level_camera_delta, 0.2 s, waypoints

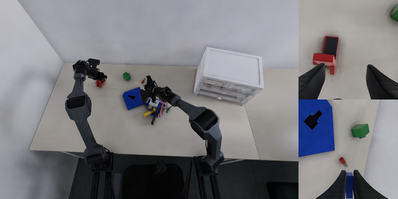R -30 833 520, -47 64 60, -20 -74 64, 7. L -349 866 620, 13 93 35, 96 -3 -28, 51. Camera 992, -1 89 46, 100 1 0

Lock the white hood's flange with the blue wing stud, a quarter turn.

R510513508489509502493 L465516507502509504501
